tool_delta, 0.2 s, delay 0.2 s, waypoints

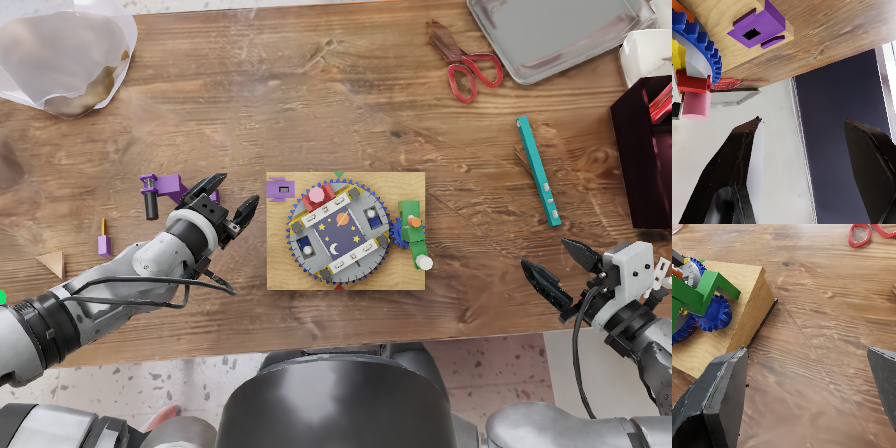R 272 595 107, -50 45 74, 86 25 43, 65. L -127 582 191, 37 58 73, -82 -16 55, 45. Camera 737, 0 97 24, 100 0 0

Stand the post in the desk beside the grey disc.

R500499501500500500501 L504508497483495465501
